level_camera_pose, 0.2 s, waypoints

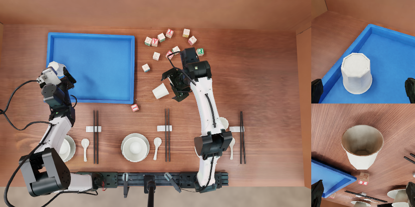R 84 825 137, -43 90 -12, 50 13 -85, 91. L -425 828 202, -41 42 81, 89 0 45, 84. Camera 940, 3 100 8, 100 -3 0
R521706284457590488550513415091 L394707300459542581589500545084

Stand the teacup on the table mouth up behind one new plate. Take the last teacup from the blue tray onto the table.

R520710285453587483552511415091 L390709301454542579586500550084
